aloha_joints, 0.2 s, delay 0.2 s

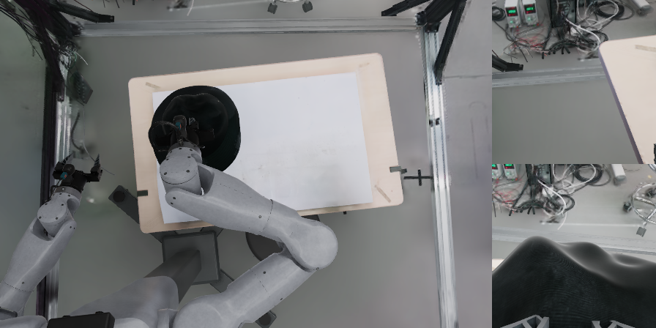R joints -22 -29 26 -125 130 28 -77, 484 -177 439, 71 -1 -71, 0 -100 1, 14. L joints 96 -47 -63 -107 -48 24 25, 454 205 175, 80 -11 -59, -15 -99 -3, 83. Camera 257 -310 1391, 9 -1 -100, -11 -99 0
[1.678, -0.813, -1.101, -1.876, -0.829, 0.421, 0.431, 1.00, -0.378, -0.500, 0.449, -2.175, 2.262, 0.497, -1.338, 0.17]

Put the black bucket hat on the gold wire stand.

[1.678, -0.813, -1.101, -1.876, -0.829, 0.421, 0.431, 1.00, -0.460, -0.491, 0.396, -2.172, 2.129, 0.439, -1.257, 0.00]
